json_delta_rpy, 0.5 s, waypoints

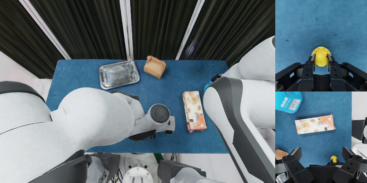R 332 -245 326, 2 -1 -100, -100 -1 -2, 85. L 248 -45 43, -1 0 -100, -100 -2 1, 23. Camera 124 14 867, 37 5 -93, 11 -99 -1

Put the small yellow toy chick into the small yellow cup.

{"left": {"position": {"x": 0.2, "y": -1.1, "z": -2.0}, "rotation": {"roll": -0.1, "pitch": 0.0, "yaw": 0.0}, "grip": 0.68}}
